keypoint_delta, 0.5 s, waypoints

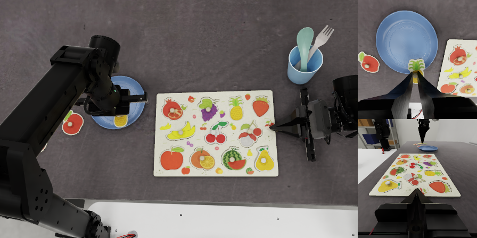R 123 829 264, -93 37 1, 2 0 100, 0. L -249 777 301, -2 100 -1, 100 2 1, 11. Camera 842, -12 93 34, 99 13 0

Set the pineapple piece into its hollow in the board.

R501503499503509501504509501 L632501509488500498510500500
